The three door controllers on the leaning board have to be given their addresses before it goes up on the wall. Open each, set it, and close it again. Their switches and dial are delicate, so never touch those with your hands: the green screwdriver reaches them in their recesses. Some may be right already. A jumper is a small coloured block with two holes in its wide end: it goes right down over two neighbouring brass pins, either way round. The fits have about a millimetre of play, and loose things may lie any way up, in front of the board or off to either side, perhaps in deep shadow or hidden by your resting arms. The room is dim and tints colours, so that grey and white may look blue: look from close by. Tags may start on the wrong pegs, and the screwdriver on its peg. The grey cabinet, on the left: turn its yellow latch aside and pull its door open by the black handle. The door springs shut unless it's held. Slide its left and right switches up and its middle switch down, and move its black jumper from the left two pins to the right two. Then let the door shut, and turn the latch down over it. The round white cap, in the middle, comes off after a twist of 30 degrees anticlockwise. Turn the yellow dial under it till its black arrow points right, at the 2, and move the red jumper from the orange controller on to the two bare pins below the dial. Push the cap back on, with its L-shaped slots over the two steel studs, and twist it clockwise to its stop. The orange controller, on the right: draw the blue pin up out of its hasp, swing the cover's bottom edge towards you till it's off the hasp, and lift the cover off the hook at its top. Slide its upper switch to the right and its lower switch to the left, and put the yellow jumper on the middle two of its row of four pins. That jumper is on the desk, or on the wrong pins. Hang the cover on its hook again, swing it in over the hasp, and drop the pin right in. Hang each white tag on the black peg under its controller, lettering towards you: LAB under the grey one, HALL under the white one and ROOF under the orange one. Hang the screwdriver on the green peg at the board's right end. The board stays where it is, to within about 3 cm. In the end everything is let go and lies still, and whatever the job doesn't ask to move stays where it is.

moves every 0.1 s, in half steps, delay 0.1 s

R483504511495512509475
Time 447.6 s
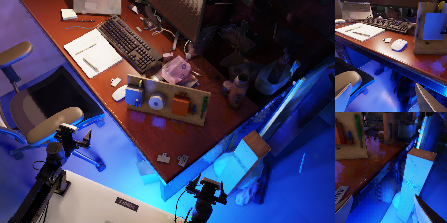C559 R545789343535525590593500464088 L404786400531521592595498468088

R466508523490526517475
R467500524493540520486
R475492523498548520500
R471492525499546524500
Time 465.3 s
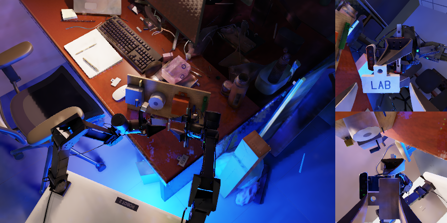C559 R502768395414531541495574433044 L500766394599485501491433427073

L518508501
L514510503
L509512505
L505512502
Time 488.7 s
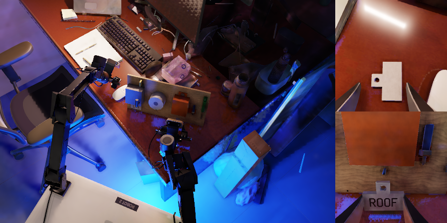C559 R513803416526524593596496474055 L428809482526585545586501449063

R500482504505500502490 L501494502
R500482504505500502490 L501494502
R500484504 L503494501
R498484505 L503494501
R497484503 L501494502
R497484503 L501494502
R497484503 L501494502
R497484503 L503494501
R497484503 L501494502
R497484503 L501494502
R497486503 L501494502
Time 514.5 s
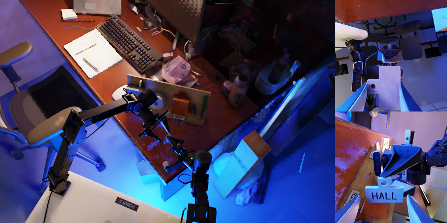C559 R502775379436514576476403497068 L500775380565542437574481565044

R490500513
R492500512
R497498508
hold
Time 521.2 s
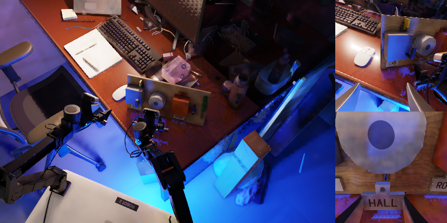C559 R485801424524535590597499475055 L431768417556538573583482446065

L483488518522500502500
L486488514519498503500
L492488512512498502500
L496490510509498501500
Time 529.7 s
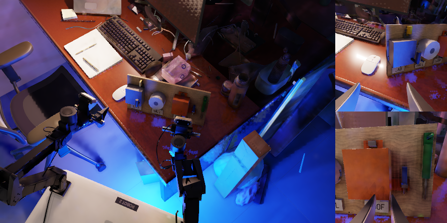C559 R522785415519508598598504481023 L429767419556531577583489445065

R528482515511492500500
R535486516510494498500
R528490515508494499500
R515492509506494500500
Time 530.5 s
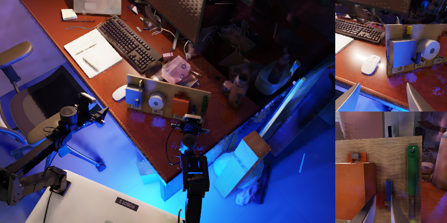C559 R529783419516501599599504484023 L429767419556531577583489445065

R504502516
R504502516
R502504510
R498502505
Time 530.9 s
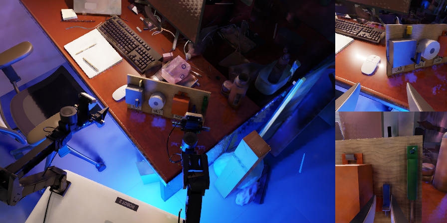C559 R530783421516500599599504484023 L429767419556531577583489445065

hold
hold
hold
hold
hold
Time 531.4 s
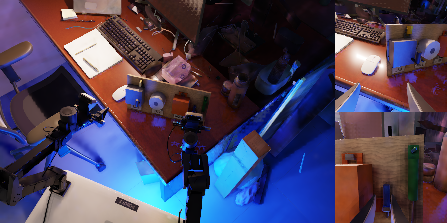C559 R530783421515501599599504485023 L429767419556531577583489445065

hold
hold
R504502509
R504504516
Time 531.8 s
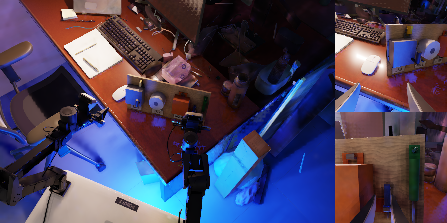C559 R530783422515501599599504485023 L429767419556531577583489445065

R504506516
R502506510
R502504510
R503504512499498498500
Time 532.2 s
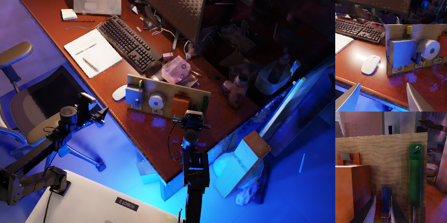C559 R531784425515501599599504485023 L429767419556531577583489445065

R503504514
R503506514
R501504508
hold
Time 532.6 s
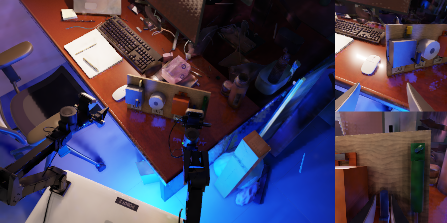C559 R532785427514501599599504486023 L429767419556531577583489445065

hold
hold
R500500500500500500477
R500500500500500500477
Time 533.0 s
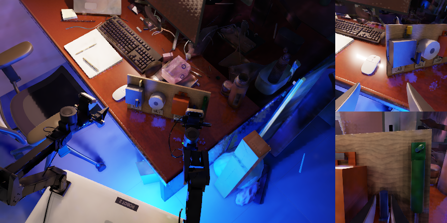C559 R532785427514501599599504486010 L429767419556531577583489445065

R500500500500500500490
R500500500500500500491
R500500500500500500491
R500500500500500500491
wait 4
R500486504
R501474508
R502462510
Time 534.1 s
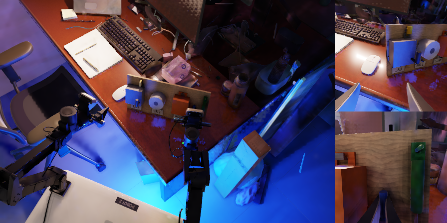C559 R532785427514503599599504486010 L429767419556531577583489445065

R503452512
R503454512
R504460509
R503462503
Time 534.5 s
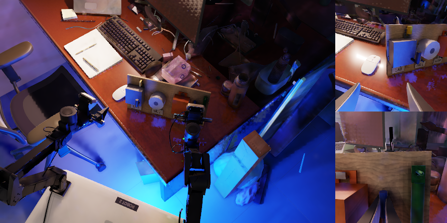C559 R532778430514502599599504486010 L429767419556531577583489445065

R501460497
R493464473
R485468448498500501491
R471482434490502502491
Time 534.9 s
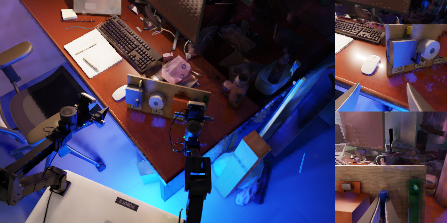C559 R531772425513502599599504487010 L429767419556531577583489445065

R464496433482504503491
R464508437478504505491
R462516440472504505491
R461520440468504507491
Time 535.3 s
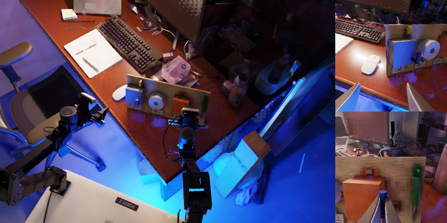C559 R523771413514515598599503486010 L429767419556531577583489445065

R468520453473504507491
R468528453470506506491
R462534449464506506491
R474524463474504504491
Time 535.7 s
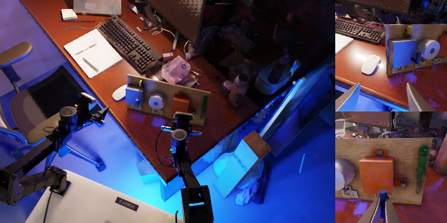C559 R515776404514535593599503484010 L429767419556531577583489445065

R476526469474506504491
R469528465468508507491
R457532459462506507491
R460538456460506508491
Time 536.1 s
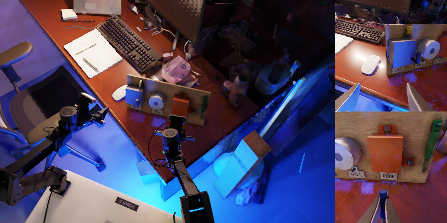C559 R508780398513553584598503483010 L429767419556531577583489445065

R461542458459508506491
R460546460457508507491
R462548466457508505491
R465548467457508505491
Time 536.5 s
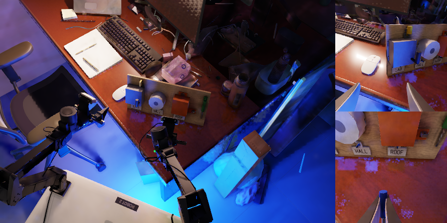C559 R500788392513573568598502479010 L429767419556531577583489445065

R463550474457506507491
R465550478457506507491
R468554489457504507491
R469556498457504507491
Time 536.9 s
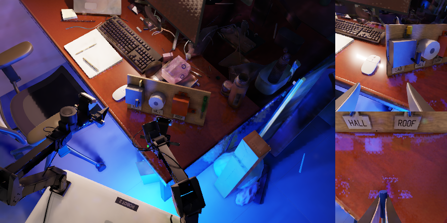C559 R493797390510588546597501477010 L429767419556531577583489445065

R480560499469504504491
R491556495478504500491
R497544497487504499491
R498528501492502501491
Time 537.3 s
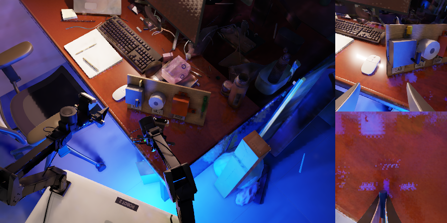C559 R489807391509594532597499475010 L429767419556531577583489445065

R502518499
R502512499
R502512499
R503514497
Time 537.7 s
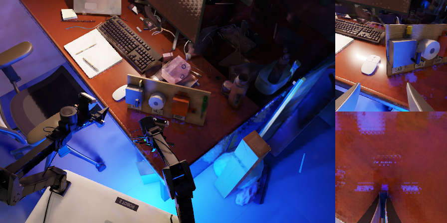C559 R489810391508595530597500475010 L429767419556531577583489445065

R503510497
R503506497
R503504497499502498516
R503502497499502498516
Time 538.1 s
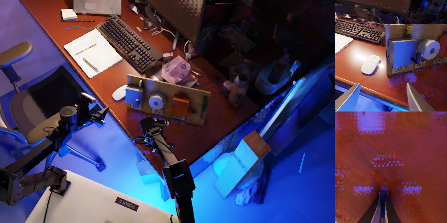C559 R489811391508595530597500475012 L429767419556531577583489445065

R503502497499502498513
R503502497
R503502497
R503502497
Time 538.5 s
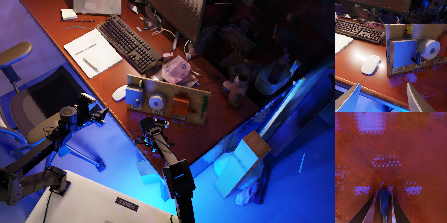C559 R489811391508595530597500475025 L429767419556531577583489445065

R503502497
R503502497
R505502496
R503486497
R503468497
R502472499
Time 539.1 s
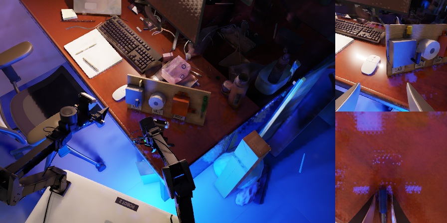C559 R489809391509595529597499474025 L429767419556531577583489445065

R502482499
R502492499
R502492499
R503492501
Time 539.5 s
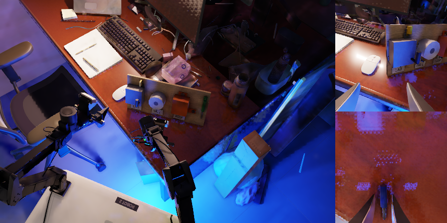C559 R489808390509595529597499474025 L429767419556531577583489445065

R503492501
R503492501
R503492501
R503492501
R501494502
R500496500
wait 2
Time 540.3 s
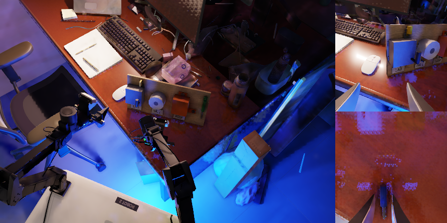C559 R489807391509595530597499474025 L429767419556531577583489445065

R503480501502500499500
R506458504506500498500
R516452517517500495540
R526458526527498491540
R532466537535498490540
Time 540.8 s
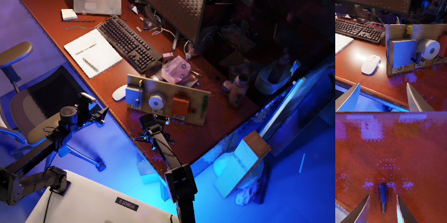C559 R492800392511592538597499474058 L429767419556531577583489445065

R535464544539500489528
R536460546541500490516
R536460546541500490506
R534458547541500490500
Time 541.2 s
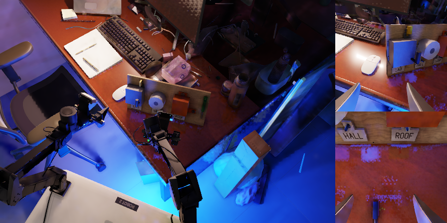C559 R499794399517580558596499474086 L429767419556531577583489445065

R535458548543498489500
R534456547543498489500
R534454547543500489500
R534452547543500489500
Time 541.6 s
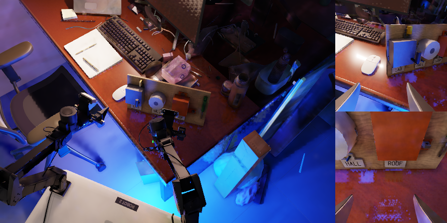C559 R505787406522562575596499474086 L429767419556531577583489445065

R536452546543500489500
R530456542537500489500
R523462536531498492500
R516476528524498495500
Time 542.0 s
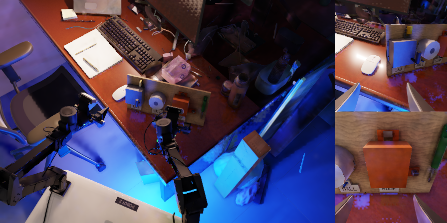C559 R512780414525541588596499473086 L429767419556531577583489445065

R509490518514498497500
R503496518508498499500
R501500519
R502502521
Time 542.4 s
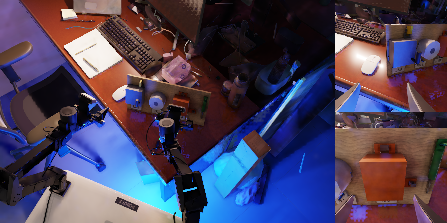C559 R513780416526538589596498472086 L429767419556531577583489445065

R500500522504496500500
R502500521506496500500
R501500519506496500500
R500496515
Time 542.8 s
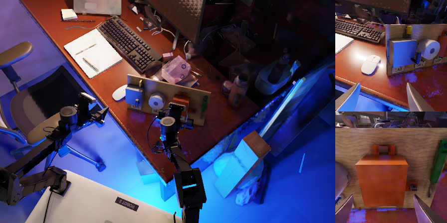C559 R514780419526536589596498473086 L429767419556531577583489445065

R496496510
R497496508
R496498506
R496498506
R496498506
R496498506
R496498506
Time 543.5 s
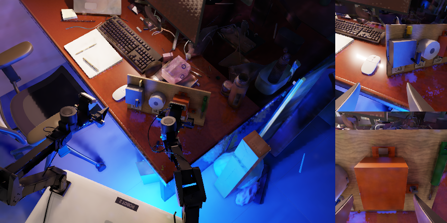C559 R514780420525535590596499473086 L429767419556531577583489445065

R498498505
hold
hold
hold
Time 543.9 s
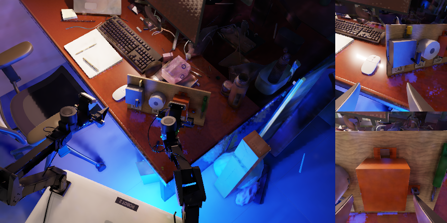C559 R514780420525535590597499474086 L429767419556531577583489445065

hold
R503504512
R505506522
R507508523
R503506514
R503504512
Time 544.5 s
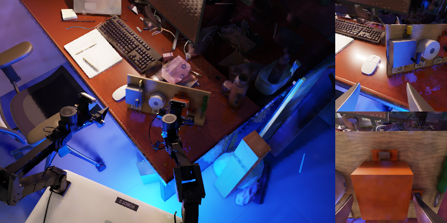C559 R515781424525535590597499474086 L429767419556531577583489445065

R503504514
R504504516
R503504514
R503504514
